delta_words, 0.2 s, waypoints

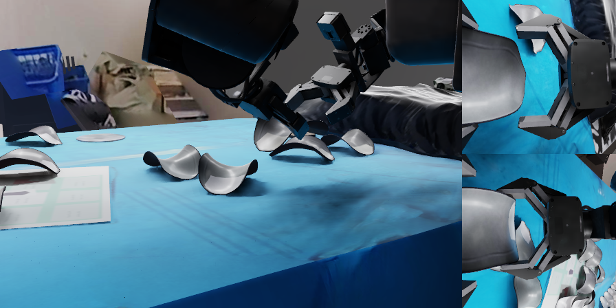R 136 122 972, -69 61 -39, -56 -10 82, 107. L 104 139 954, 57 64 52, 57 16 -81, 98. Camera 245, 0 19 98, 100 0 0

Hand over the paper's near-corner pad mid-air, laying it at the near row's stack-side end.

R left 9 down 9 near 5 cw 1 L right 0 tipaway 0 close 6
